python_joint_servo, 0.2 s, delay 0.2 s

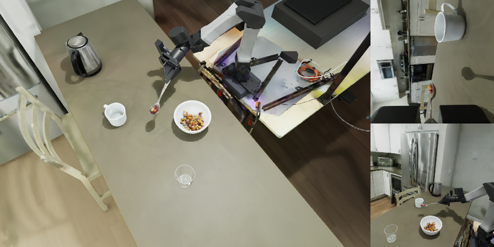R joints -37 88 42 21 -48 69, 380 -97 166, 93 22 -29, -27 -9 -96, 1. Camera 772 551 1094, -30 -40 -86, -80 60 0
arm.servo_j([-0.652, 1.544, 0.739, 0.365, -0.836, 1.206])
arm.gripper.move(0.001)

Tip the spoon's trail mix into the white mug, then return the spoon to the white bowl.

arm.servo_j([-0.545, 1.698, 0.857, 0.536, -0.463, 1.380])
arm.gripper.move(0.000)
